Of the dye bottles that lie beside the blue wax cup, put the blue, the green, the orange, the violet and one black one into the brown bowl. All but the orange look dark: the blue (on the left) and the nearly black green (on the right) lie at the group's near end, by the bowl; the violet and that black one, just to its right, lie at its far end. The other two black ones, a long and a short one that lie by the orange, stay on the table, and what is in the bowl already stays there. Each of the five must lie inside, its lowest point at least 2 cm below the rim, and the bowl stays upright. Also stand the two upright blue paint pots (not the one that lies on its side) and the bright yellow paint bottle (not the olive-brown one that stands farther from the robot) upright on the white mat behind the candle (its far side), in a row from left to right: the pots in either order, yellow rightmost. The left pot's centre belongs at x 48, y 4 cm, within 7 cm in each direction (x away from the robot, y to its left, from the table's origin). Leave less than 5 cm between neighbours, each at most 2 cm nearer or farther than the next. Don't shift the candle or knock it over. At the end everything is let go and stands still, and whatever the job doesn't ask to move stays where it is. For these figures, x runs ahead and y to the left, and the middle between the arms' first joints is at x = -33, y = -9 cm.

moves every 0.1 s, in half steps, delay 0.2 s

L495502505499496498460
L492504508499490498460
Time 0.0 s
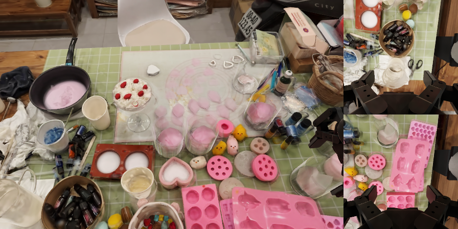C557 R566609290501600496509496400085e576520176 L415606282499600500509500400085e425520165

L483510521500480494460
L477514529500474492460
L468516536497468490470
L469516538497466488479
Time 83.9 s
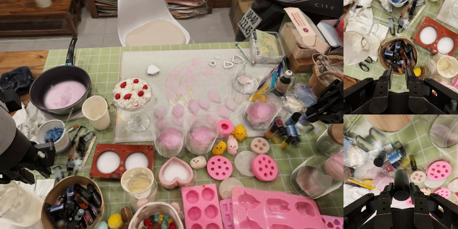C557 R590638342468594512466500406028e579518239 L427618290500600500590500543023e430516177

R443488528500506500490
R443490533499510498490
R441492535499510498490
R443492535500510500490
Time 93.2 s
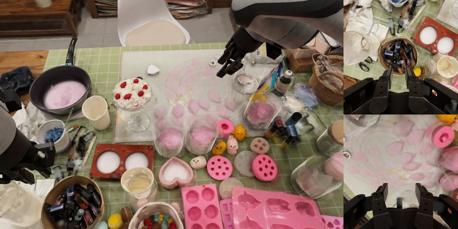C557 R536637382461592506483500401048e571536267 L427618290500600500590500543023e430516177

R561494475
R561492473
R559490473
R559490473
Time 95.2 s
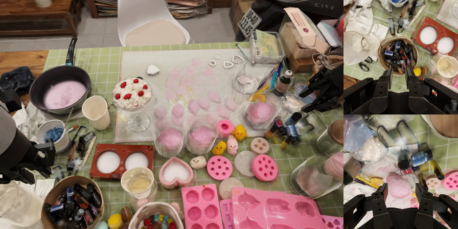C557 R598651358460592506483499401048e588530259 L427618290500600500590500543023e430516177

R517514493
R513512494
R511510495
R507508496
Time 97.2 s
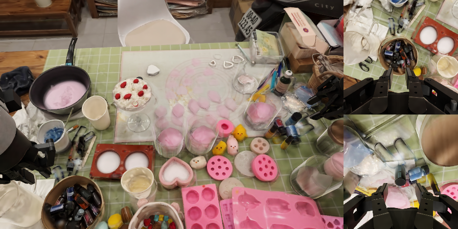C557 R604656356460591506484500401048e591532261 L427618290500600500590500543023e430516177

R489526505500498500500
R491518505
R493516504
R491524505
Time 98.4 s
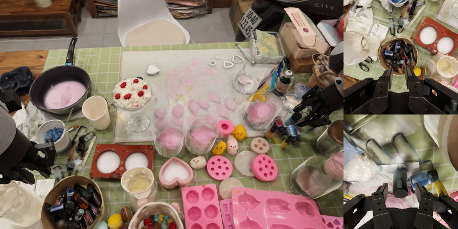C557 R598668357459591506485500401048e591537266 L427618290500600500590500543023e430516177

R499504502502498499460
R499502502502498499460
R498500501500500500460
R500500500498500501464
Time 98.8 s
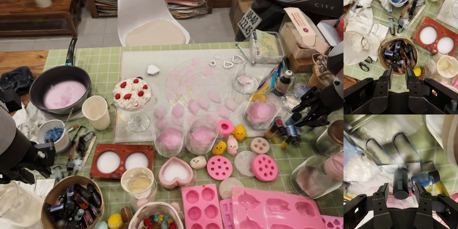C557 R598669357460591506486500401036e591537266 L427618290500600500590500543023e430516177

R500500500498500501472
R500500500500500500473
R502500499500500500473
hold
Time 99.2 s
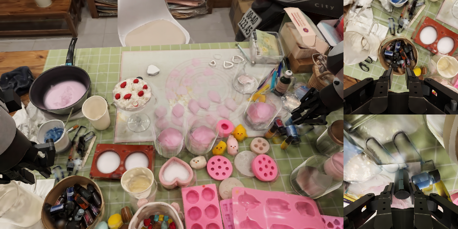C557 R598669357459591506486500401027e591537266 L427618290500600500590500543023e430516177

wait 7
R503492503
R506484507
R505462517
R503446526
R485434542500496500490
R470432550
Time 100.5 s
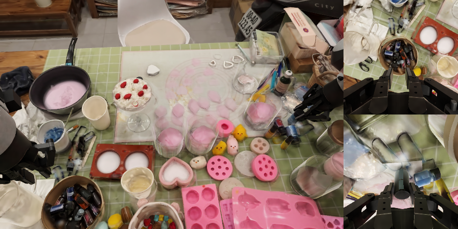C557 R599662360459591506486500401027e591537266 L427618290500600500590500543023e430516177

R452432559498494499490
R446430561499492498490
R445428563500494500490
R445432565500494500490
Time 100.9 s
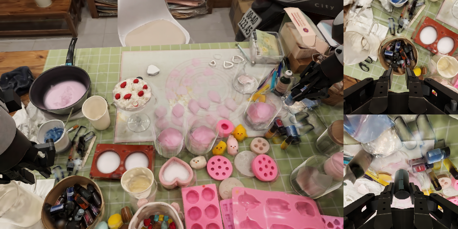C557 R590647372459591504491500400027e588536266 L427618290500600500590500543023e430516177

R445442557498494499490
R442450553498496499490
R440468538
R440480529
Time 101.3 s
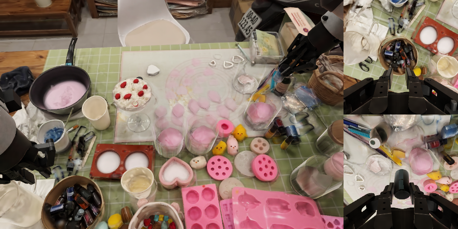C557 R578634383460591502496500400027e584539269 L427618290500600500590500543023e430516177

R437490522
R435492520
R437492520
R437492520
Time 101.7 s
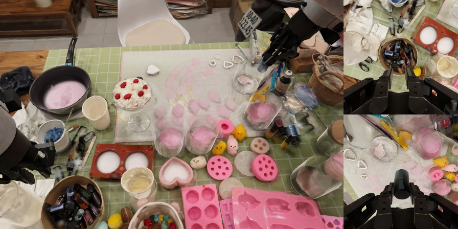C557 R565631388459591501496500400027e580541272 L427618290500600500590500543023e430516177

R437494520
R437498520
R438508515
R437516513
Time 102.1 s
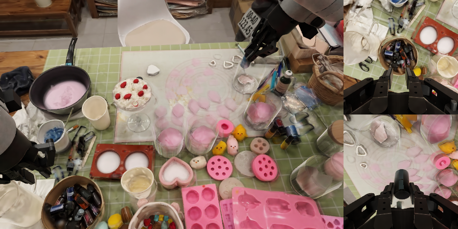C557 R551630391459591501496500400027e576543274 L427618290500600500590500543023e430516177

R437522511500498500490
R437522511
R439522511502498499490
R439522511
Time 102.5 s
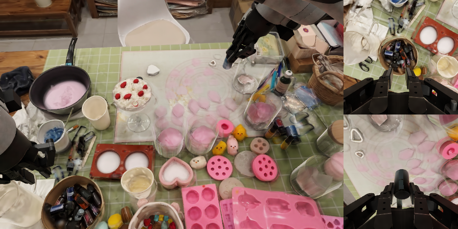C557 R538634393459591500497499400027e571546276 L427618290500600500590500543023e430516177

R436522509500498500490
R437522511
R439522511
R439522511502498499490
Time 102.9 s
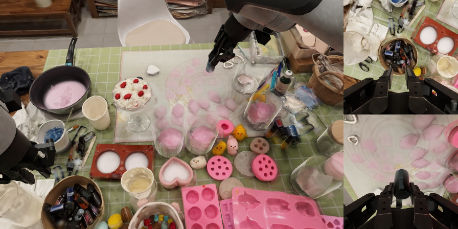C557 R524640394459591500499499400027e567551279 L427618290500600500590500543023e430516177

R438524509
R438526509
R440528508500500500490
R440528506501498502490
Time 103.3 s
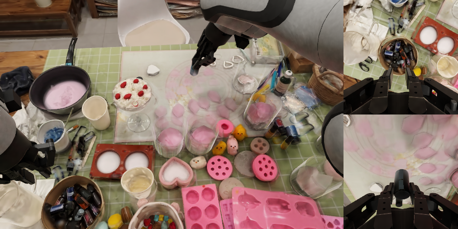C557 R511645395460591500501500400027e562557282 L427618290500600500590500543023e430516177

R440530506
R440530506
R438528509500498500490
R438526507
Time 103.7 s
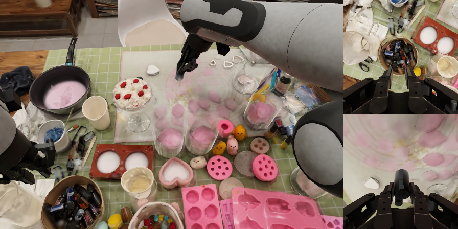C557 R499652395459591499502500400027e556565284 L427618290500600500590500543023e430516177

R440528508
R441528506502498499490
R445526505
R454522505
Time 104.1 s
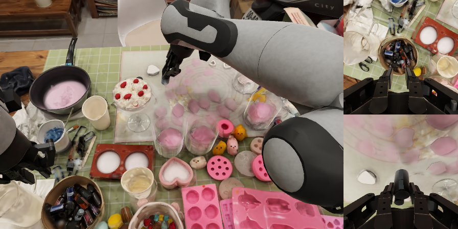C557 R486659396459591498504500400027e550576286 L427618290500600500590500543023e430516177

R469516507
R479514506
R482514503
R482514501
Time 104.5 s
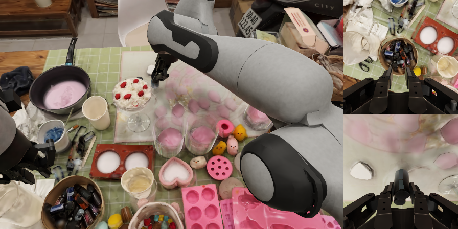C557 R479664397459591498505500400027e546586287 L427618290500600500590500543023e430516177

R484510502e489548499
R490504503e494538500
R494504502e496536499
R494508502e498538499
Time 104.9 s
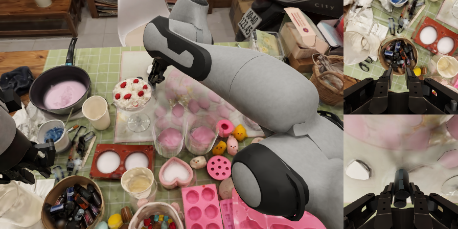C557 R476666397460591498505500400027e544592286 L427618290500600500590500543023e430516177

R492512502e498550499
R492508502e499550498
R496502501e504536501
R496500501e509524502
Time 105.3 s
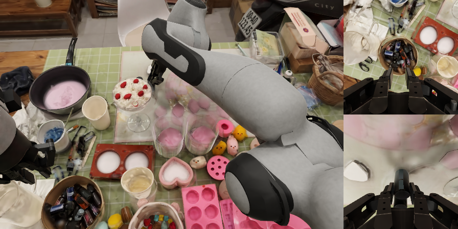C557 R475669397460591498504500400027e543597286 L427618290500600500590500543023e430516177

R496504501e514518504
Re514510506
R502500501500500500517e512498505
R502500501500500500517e509494504
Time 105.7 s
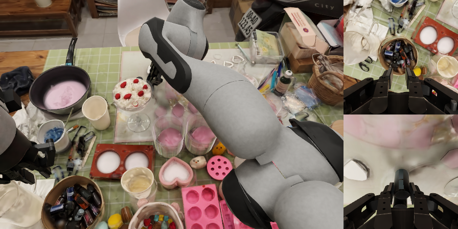C557 R475669397459591498505500400027e542601285 L427618290500600500590500543023e430516177

R500500500500500500517e509496504
R499498502498500501510e509498504
hold
hold
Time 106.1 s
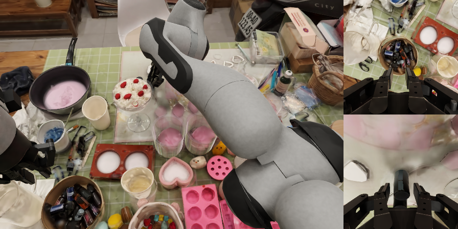C557 R475669397459591498505500400044e543601286 L427618290500600500590500543023e430516177

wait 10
R504490501500500500500
R508482500
R520460497e467410486
R527448492
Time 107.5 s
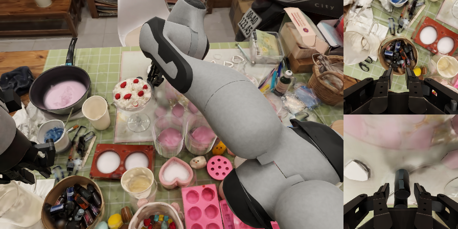C557 R476667397459591498504500400044e541596285 L427618290500600500590500543023e430516177

R534450482500498500491
R545462477500498500491
R551472467500498500494
R549472459500496500500
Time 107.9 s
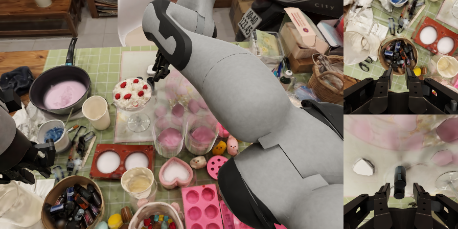C557 R483657395459591498505500400035e537578281 L427618290500600500590500543023e430516177

R548474457
R550478457500496500500
R550476457
R550476457501496498500
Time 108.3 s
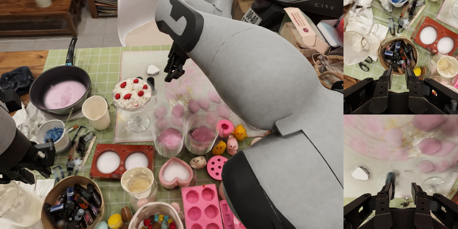C557 R494651388459591497507500400035e536562275 L427618290500600500590500543023e430516177

R548476457
R548476456500496500500
R550476457
R552474456500496500500
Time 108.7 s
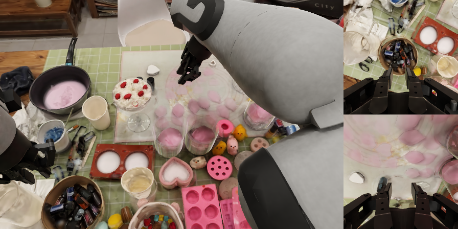C557 R504645380459591497509500400035e538550268 L427618290500600500590500543023e430516177

R548476456
R545476454499496498500
R550480457e533454470
R552480456e537454469
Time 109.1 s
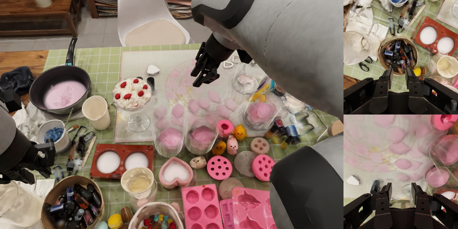C557 R515639373459591496511500401035e542540262 L427618290500600500590500543023e430516177

R555484458
R553490458
R553496458500500500500
R553494458500502500500
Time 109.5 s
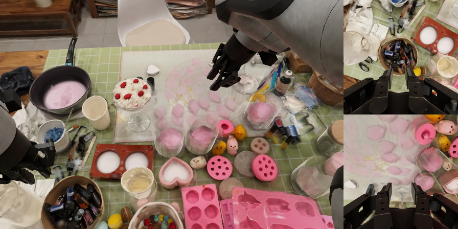C557 R527635365460591496511500401035e548532257 L427618290500600500590500543023e430516177

R555492458
R555492458502502499500
R552494456
R552496456500502500500
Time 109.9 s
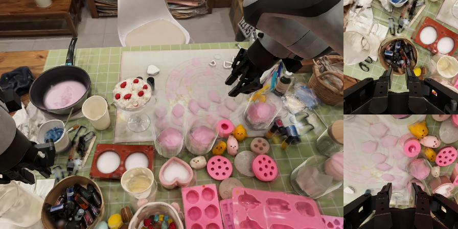C557 R540633358459591497508500400035e554527251 L427618290500600500590500543023e430516177

R553494458
R553494460499500498500
R553496458
R551498461500500500500
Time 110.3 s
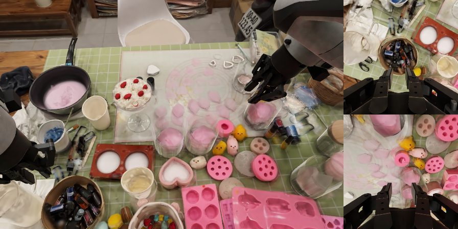C557 R552631351459591498506500400035e561522246 L427618290500600500590500543023e430516177

R551512467500498500500
R550522471502494499500
R547536476500490500500
R547544481500488500500
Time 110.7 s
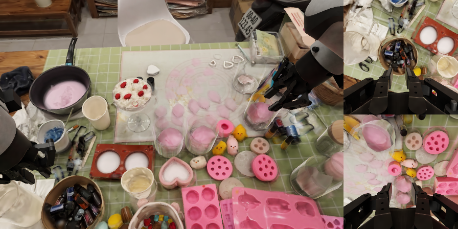C557 R564632345459591498506501400035e565520243 L427618290500600500590500543023e430516177

R546548485500486500500
R542548486500486500500
R541544484500488500500
R546544485500488500500e509516531
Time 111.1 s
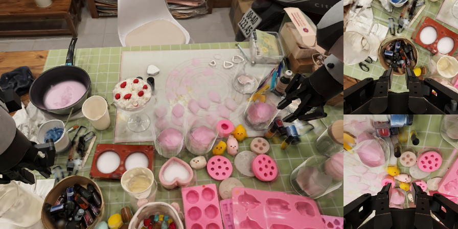C557 R575641341460592495515501401035e565522248 L427618290500600500590500543023e430516177

R542542486499488502500e512516530
R534536488499488502500
R525530491500490500500
R515524494500492500500
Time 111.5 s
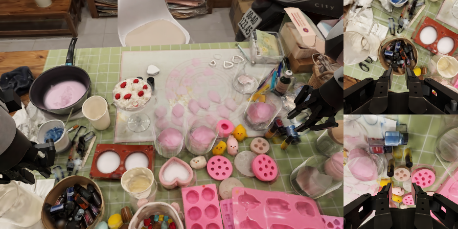C557 R585650339460591491522500402035e566526254 L427618290500600500590500543023e430516177

R513520494500494500500
R513516494
R507512494501496502500
R505512495
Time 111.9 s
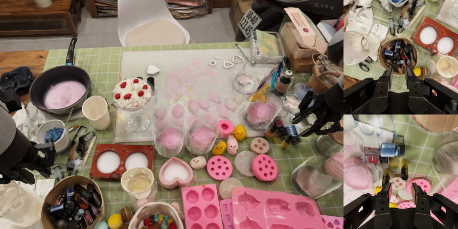C557 R589653338461592490525500403035e566528257 L427618290500600500590500543023e430516177

R503512495499496502500
R503512495
R503510495500496500500
R505510495
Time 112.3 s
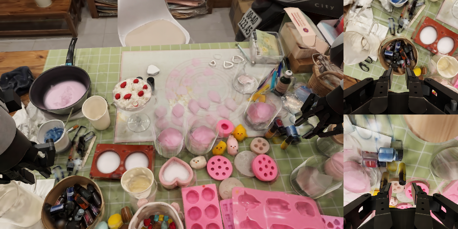C557 R591655337461591489527500404035e566529259 L427618290500600500590500543023e430516177

R501508496
R499506496
R495504497
R495504497
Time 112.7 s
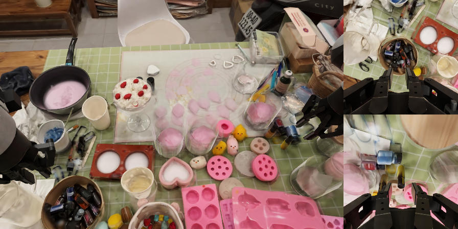C557 R592656337461591489527500404035e567530260 L427618290500600500590500543023e430516177

R495504497
R495504497
R497502497
hold
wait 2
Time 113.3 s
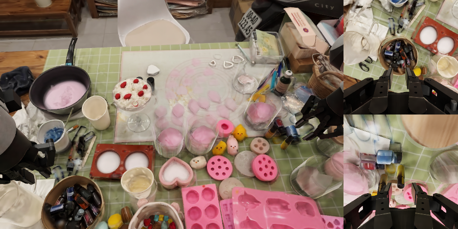C557 R592657337461591489528500404035e566530260 L427618290500600500590500543023e430516177

R496506499
R491512498500504500500
R487528497500508500500
R484538496500510500500
R487530497500508500500
R489522499
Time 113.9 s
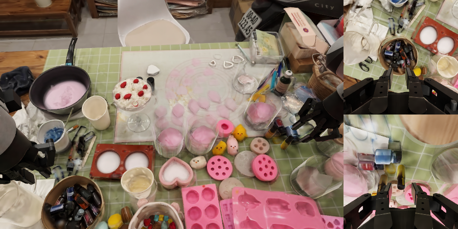C557 R589661336460591491523500403035e566530260 L427618290500600500590500543023e430516177

R492516500500504500500
R491522498
R494520500
R496510501500502500500
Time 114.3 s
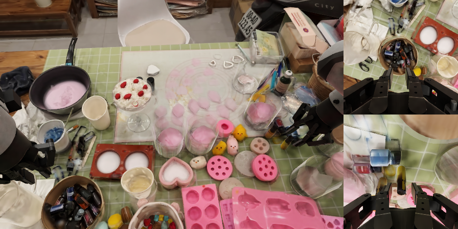C557 R587666335460591492520500402035e565532262 L427618290500600500590500543023e430516177

R496508501
R496512499
R494516500
R496512501
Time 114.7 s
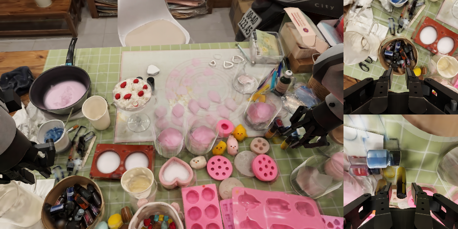C557 R586668335460591492519500402035e564533263 L427618290500600500590500543023e430516177

R498506501
R501504502
R500504500500500500465
R500504500500500500465
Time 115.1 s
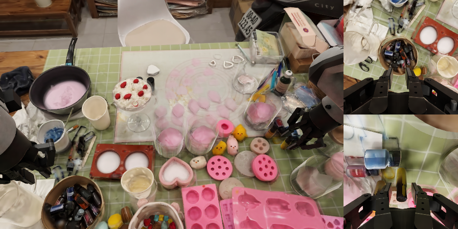C557 R586669335460591492519500402035e563533264 L427618290500600500590500543023e430516177

R501502502500500500468
R501502502500500500477
R501502502500500500482
R501502502500500500482
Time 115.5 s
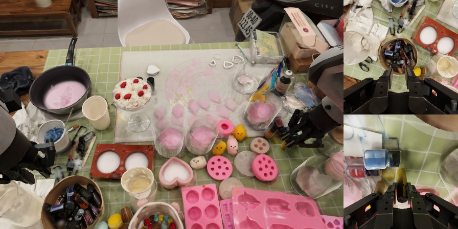C557 R586670335460591492519500402018e563533263 L427618290500600500590500543023e430516177

R500502500500500500482
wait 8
R497492497
R496484495
R483460490
R473440487
R452424491
R438426494
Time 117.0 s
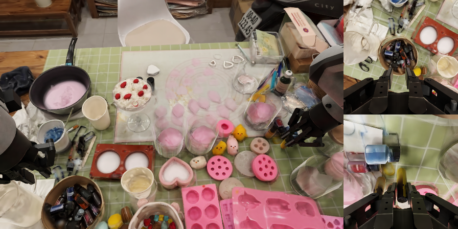C557 R582664335459591493519501402018e564530259 L427618290500600500590500543023e430516177

R428436503
R427446508
R436466518499504498490
R441480527
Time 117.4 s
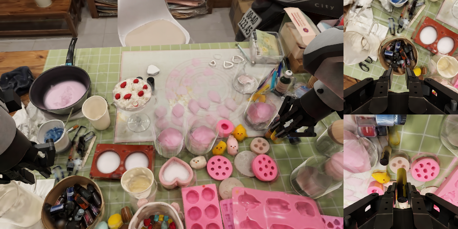C557 R568650336459591493519501402018e563524250 L427618290500600500590500543023e430516177

R445492534499506498490
R444498536498506501490
R444498538500506500490
R446496538500506500490
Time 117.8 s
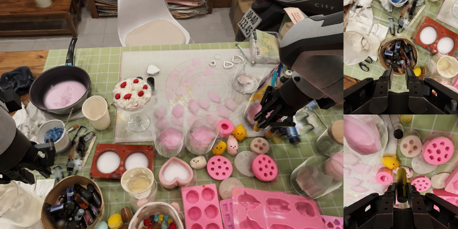C557 R555648343460591494516501401018e560524249 L427618290500600500590500543023e430516177

R446498538
R447500540498504501490
R450506543e485522527
R450504543500504500490e487522527
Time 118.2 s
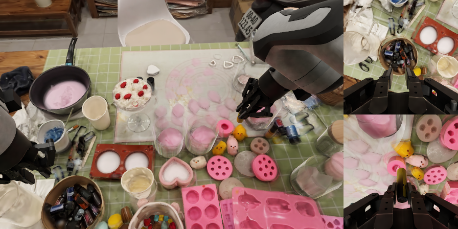C557 R543649351460591495513500401018e555528254 L427618290500600500590500543023e430516177

R452504544
R450504543
R448506544498502501490
R450506543
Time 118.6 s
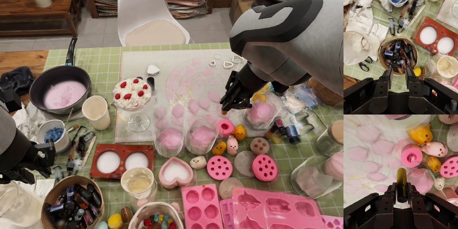C557 R532652360460591496511501401018e550534259 L427618290500600500590500543023e430516177

R452504544500502500490
R450504545
R450504545500504500490
R450504545
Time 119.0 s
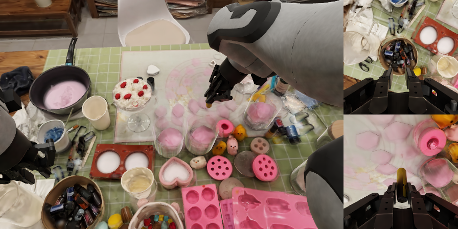C557 R521654369460592497510501400018e545541265 L427618290500600500590500543023e430516177

R452504544
R450506545498502501490
R451506547
R451506547
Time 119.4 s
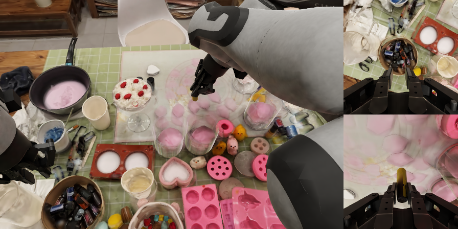C557 R510657378460591497508500400018e542550271 L427618290500600500590500543023e430516177

R450504545500502500490
R450504545
R450506545500504500490
R453506546
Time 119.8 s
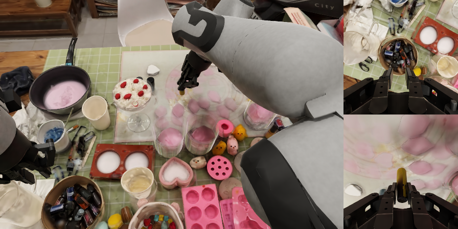C557 R500660386459591497507500400018e539562277 L427618290500600500590500543023e430516177

R473498528
R475498523
R475498523
R472502525
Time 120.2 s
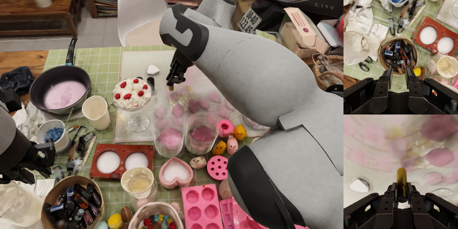C557 R492663393459591498506500400018e539574281 L427618290500600500590500543023e430516177

R480508516
R486504510
R486502508
R488502508
